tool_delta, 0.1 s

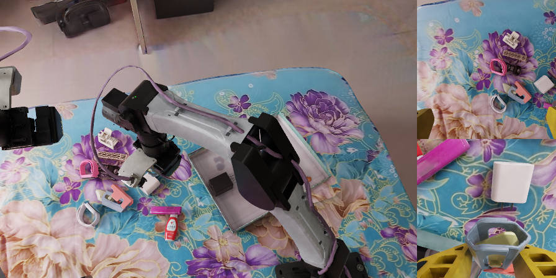R -113 716 356, 1 100 0, -80 1 60, 32. L -328 495 310, -9 88 47, 99 2 16, 94. Camera 808, 0 86 51, 100 0 0

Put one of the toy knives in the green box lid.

R441461469500500541493 L500500500500500500501
